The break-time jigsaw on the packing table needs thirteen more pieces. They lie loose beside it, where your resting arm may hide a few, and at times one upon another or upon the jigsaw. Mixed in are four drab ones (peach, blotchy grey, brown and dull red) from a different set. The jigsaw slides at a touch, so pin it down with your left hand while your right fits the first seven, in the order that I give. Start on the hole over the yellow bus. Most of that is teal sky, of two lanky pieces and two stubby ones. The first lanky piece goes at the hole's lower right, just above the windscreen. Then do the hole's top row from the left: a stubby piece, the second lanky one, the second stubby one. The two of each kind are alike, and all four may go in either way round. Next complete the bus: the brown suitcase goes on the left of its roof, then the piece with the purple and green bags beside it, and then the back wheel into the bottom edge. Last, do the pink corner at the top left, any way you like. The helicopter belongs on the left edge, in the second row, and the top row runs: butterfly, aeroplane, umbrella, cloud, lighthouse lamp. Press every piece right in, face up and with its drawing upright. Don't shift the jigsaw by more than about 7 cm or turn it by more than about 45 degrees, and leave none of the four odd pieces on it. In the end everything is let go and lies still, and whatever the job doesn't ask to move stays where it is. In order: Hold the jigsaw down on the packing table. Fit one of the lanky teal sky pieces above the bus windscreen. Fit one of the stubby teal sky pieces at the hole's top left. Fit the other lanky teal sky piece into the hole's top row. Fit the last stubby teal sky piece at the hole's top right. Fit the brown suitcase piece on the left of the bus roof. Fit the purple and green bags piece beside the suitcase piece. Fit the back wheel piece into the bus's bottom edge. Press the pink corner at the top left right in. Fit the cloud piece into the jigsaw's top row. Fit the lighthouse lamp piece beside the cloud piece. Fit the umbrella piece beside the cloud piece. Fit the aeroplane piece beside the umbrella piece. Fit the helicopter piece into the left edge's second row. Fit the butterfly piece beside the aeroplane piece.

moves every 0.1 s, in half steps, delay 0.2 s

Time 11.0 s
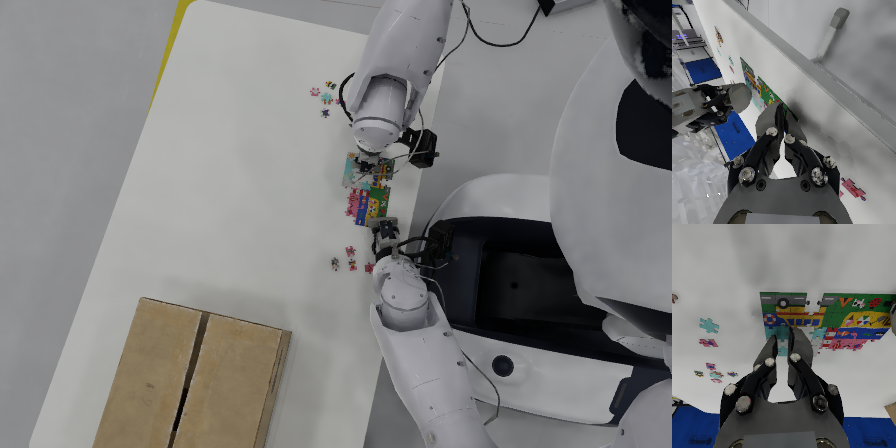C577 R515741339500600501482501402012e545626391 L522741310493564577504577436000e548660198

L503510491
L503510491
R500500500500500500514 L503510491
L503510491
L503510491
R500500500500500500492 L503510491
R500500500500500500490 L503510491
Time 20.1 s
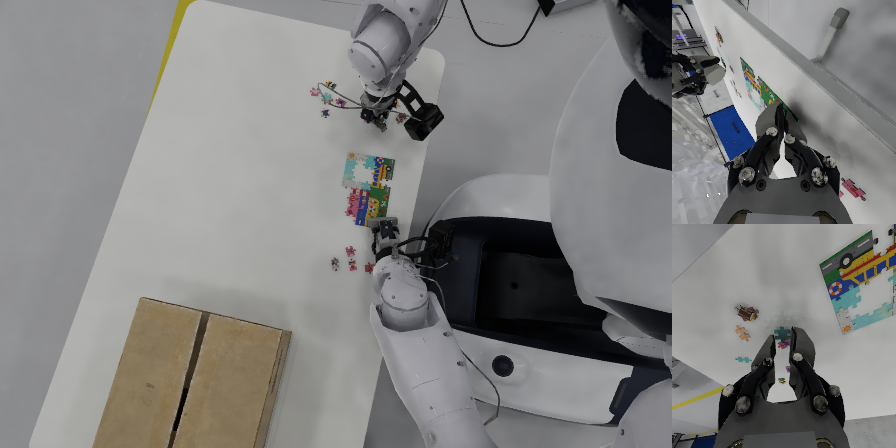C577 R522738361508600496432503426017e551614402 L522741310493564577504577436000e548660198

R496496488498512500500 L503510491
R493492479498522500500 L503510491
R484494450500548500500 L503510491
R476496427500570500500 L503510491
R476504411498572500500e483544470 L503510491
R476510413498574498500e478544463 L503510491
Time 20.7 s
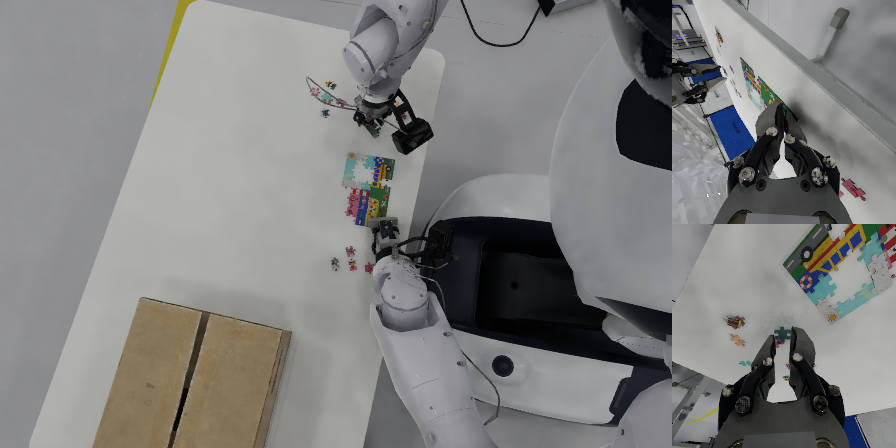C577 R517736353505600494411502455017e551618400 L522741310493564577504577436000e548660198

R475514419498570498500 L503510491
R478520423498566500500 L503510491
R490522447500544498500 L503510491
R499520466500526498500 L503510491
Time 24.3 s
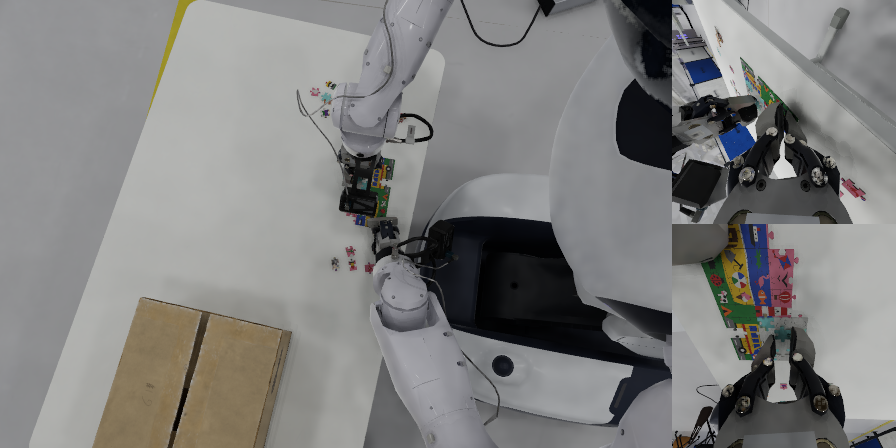C577 R511741333500600491402502519017e547631390 L522741310493564577504577436000e548660198

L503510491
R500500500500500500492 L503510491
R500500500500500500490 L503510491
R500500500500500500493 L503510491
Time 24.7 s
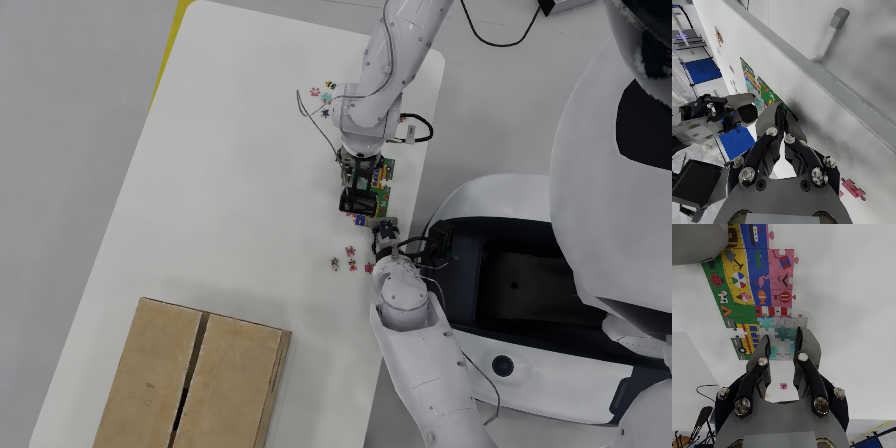C577 R511741333500600491402502519025e547631390 L522741310493564577504577436000e548660198

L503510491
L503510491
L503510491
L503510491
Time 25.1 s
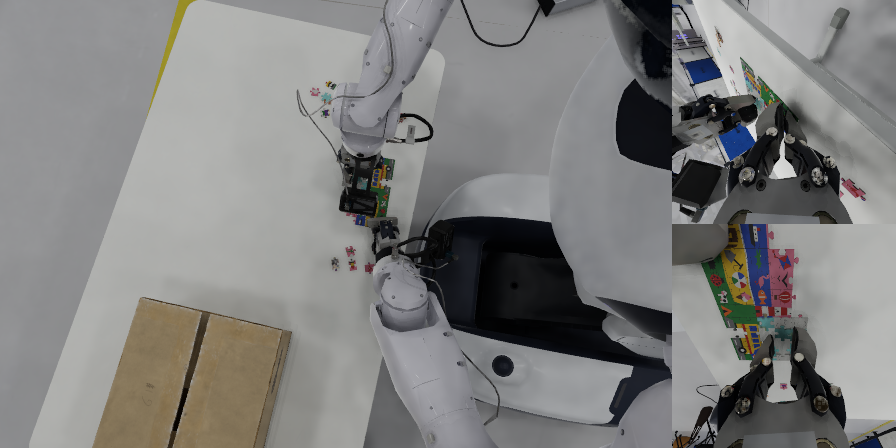C577 R511741332500600491402502519021e547631390 L522741310493564577504577436000e548660198

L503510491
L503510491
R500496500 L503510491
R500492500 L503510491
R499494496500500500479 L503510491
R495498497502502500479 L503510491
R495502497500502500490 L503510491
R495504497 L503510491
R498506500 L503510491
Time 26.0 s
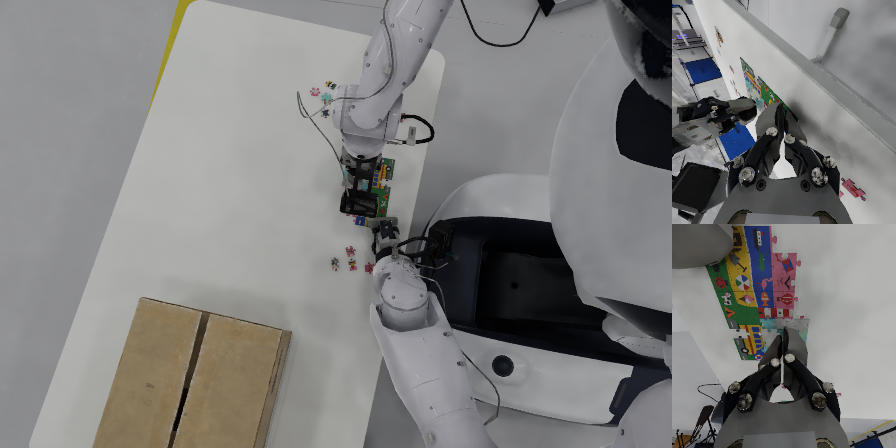C577 R511741332500600491402502519000e547631390 L522741310493564577504577436000e548660198

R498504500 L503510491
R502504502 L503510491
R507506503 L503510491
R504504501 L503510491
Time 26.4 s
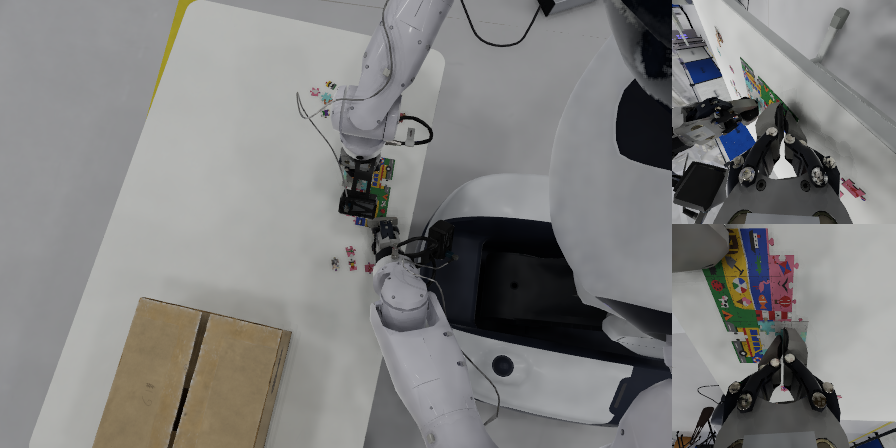C577 R511742332500600491402502519000e547632389 L522741310493564577504577436000e548660198

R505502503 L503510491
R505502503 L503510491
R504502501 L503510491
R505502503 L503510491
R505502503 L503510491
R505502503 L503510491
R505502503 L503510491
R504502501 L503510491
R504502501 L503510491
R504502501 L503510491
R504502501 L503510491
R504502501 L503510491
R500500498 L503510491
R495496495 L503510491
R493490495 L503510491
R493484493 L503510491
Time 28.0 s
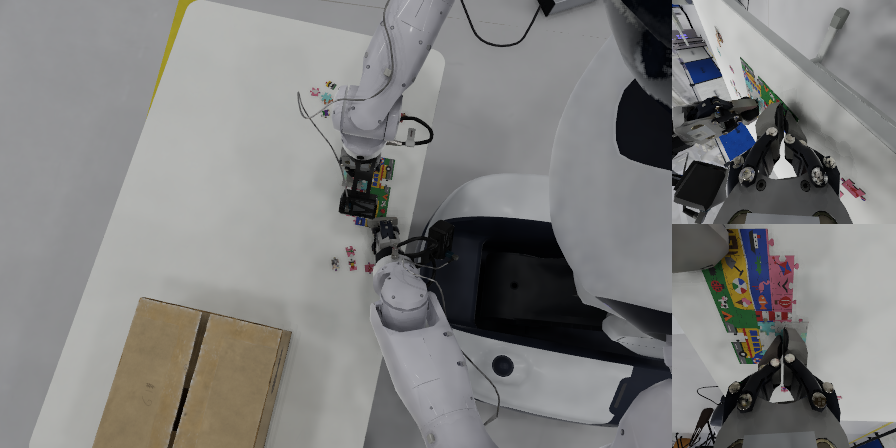C577 R511742332500600491402502520000e547632390 L522741310493564577504577436000e548660198

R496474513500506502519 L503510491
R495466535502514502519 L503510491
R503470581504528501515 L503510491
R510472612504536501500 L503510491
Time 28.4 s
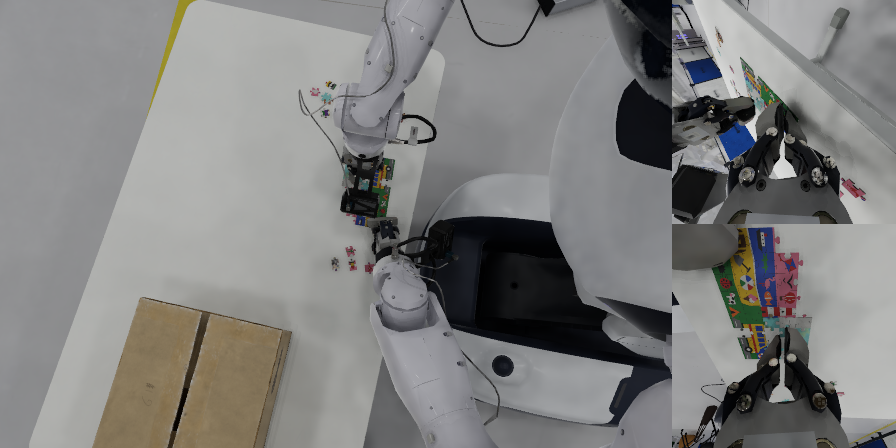C577 R513738337501600492404503527016e551629395 L522741310493564577504577436000e548660198

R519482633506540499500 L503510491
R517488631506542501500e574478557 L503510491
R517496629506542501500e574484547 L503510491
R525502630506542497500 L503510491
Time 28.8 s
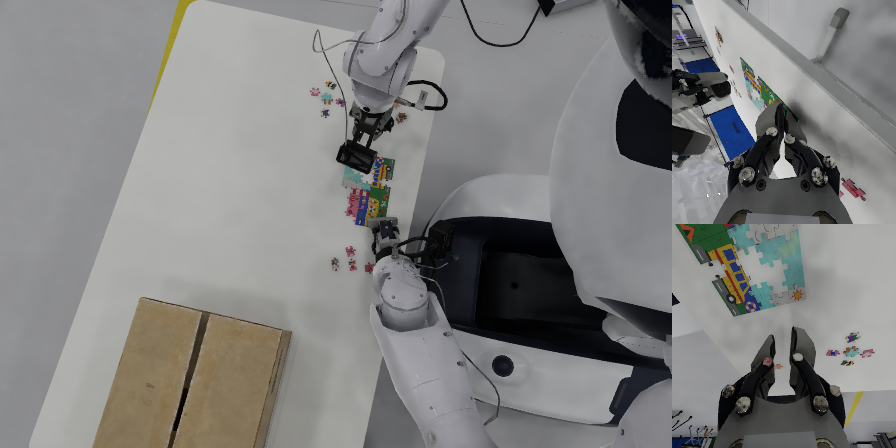C577 R517736359500600495413503550018e561624404 L522741310493564577504577436000e548660198

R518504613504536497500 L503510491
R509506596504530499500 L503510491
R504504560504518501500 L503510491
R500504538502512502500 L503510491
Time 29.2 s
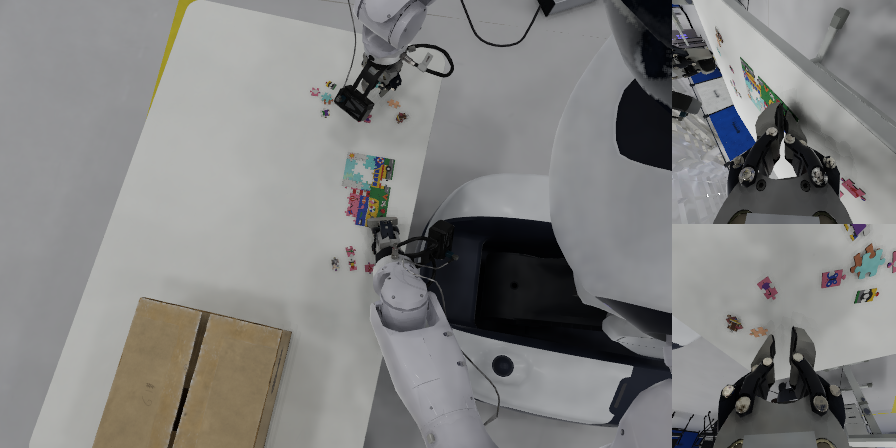C577 R523737382502600498429503570018e571621411 L522741310493564577504577436000e548660198

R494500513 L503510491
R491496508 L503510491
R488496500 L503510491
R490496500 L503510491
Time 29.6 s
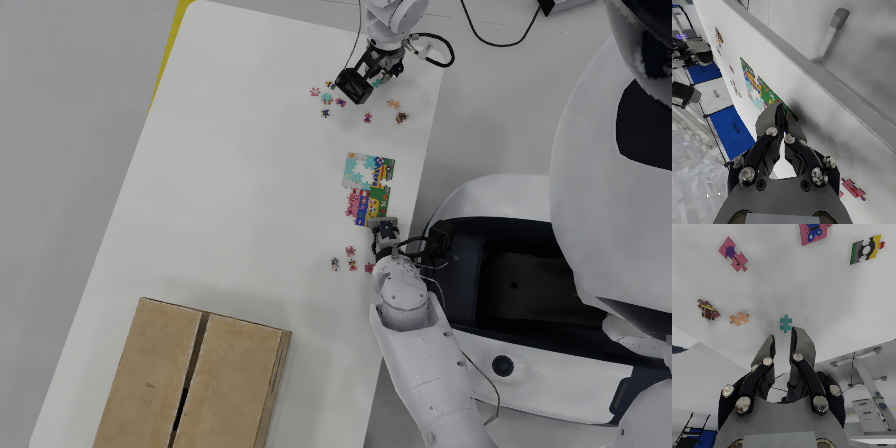C577 R524738387503600499433502574018e574620412 L522741310493564577504577436000e548660198

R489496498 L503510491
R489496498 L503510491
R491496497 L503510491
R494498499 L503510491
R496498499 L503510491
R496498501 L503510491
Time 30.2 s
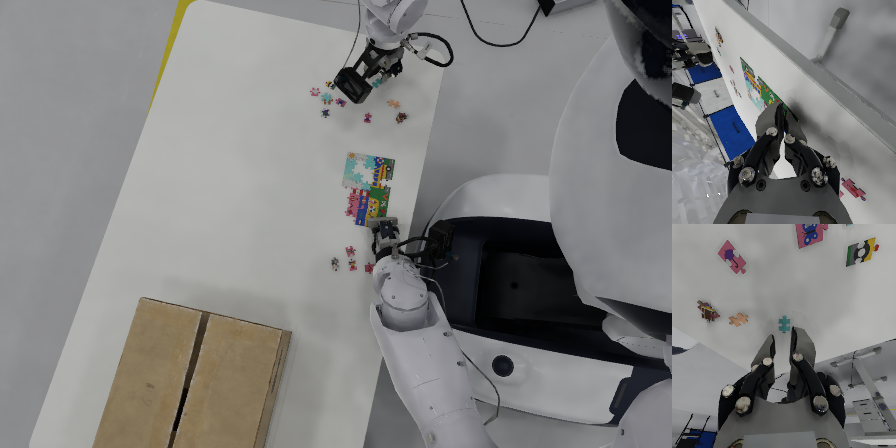C577 R523738387502600499433502574018e574620412 L522741310493564577504577436000e548660198

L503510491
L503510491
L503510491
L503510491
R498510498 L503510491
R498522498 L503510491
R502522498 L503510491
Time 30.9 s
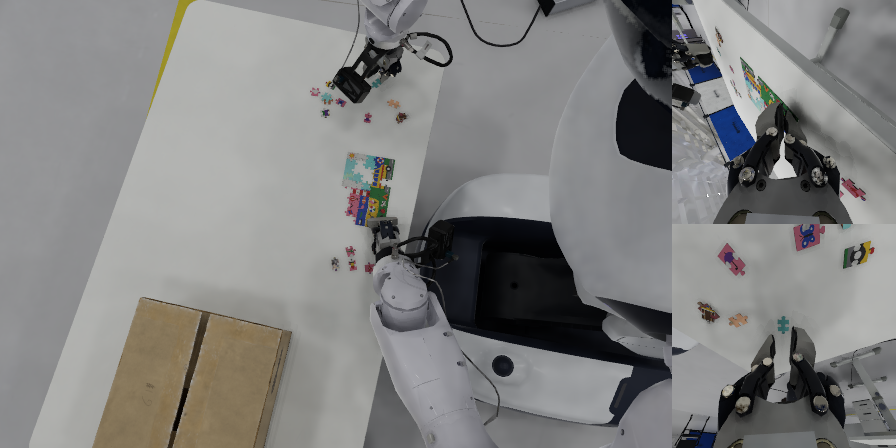C577 R522739387501600499433502574018e573621411 L522741310493564577504577436000e548660198

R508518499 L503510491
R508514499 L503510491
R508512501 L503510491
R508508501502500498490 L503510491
